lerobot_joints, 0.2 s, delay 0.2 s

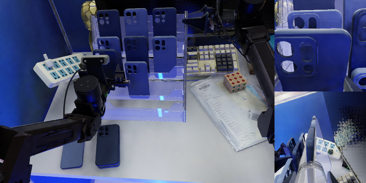R joints 10 167 179 3 -76 31, 578 -32 301, 6 100 5, 95 -5 -30, 41. L joints -15 90 43 44 -13 -1, 463 219 220, 100 -4 -7, -4 -100 -1, 71. Camera -121 2 766, 65 15 -74, 9 -99 -12
{"right_j1.pos": 10.4, "right_j2.pos": 167.1, "right_j3.pos": 179.1, "right_j4.pos": 3.1, "right_j5.pos": -76.2, "right_j6.pos": 30.7, "right_grip.pos": 46, "left_j1.pos": -15.2, "left_j2.pos": 90.2, "left_j3.pos": 43.1, "left_j4.pos": 43.6, "left_j5.pos": -12.7, "left_j6.pos": -0.7, "left_grip.pos": 81}

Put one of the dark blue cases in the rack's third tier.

{"right_j1.pos": 10.4, "right_j2.pos": 167.1, "right_j3.pos": 179.1, "right_j4.pos": 3.1, "right_j5.pos": -76.2, "right_j6.pos": 30.7, "right_grip.pos": 29, "left_j1.pos": -15.0, "left_j2.pos": 90.2, "left_j3.pos": 43.1, "left_j4.pos": 44.9, "left_j5.pos": -12.2, "left_j6.pos": -0.7, "left_grip.pos": 66}
